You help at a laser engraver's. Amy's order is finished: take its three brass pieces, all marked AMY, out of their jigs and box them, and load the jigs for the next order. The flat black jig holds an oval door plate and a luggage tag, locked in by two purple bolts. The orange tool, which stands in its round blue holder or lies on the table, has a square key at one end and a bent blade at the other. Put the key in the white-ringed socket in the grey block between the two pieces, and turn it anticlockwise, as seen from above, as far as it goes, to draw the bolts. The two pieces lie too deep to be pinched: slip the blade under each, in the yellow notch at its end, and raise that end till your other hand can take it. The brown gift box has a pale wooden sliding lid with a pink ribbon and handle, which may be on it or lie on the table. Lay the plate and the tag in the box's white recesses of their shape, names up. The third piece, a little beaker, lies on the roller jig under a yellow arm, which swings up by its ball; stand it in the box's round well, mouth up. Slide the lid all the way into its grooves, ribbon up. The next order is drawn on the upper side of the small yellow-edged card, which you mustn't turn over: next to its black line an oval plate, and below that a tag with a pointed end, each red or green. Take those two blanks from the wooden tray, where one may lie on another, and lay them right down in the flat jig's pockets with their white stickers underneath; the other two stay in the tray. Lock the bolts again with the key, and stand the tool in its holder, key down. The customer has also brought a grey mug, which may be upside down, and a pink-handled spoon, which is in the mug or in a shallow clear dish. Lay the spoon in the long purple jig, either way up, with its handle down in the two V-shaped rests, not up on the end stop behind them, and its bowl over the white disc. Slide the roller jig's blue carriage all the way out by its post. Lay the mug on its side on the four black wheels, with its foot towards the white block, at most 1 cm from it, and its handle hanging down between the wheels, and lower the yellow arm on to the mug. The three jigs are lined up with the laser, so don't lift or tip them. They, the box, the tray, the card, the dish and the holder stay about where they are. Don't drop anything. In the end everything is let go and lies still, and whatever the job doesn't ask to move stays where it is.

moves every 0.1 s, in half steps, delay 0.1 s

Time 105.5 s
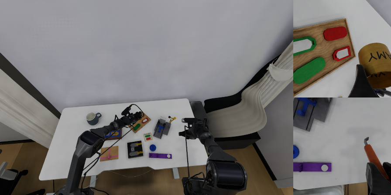C552 R557712335500597525600500500012 L473733384539572558567435535044

L361496460434454476490
L360496448435450482490
L363496436437448489490
L366496428438446493490
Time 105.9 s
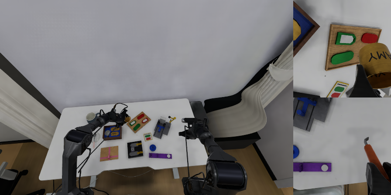C552 R557712335500597525600500500012 L449734378535585539544448573044

L368496422438444493490
L366502426439444491490
L365506432439442489490
L382520448447450483490
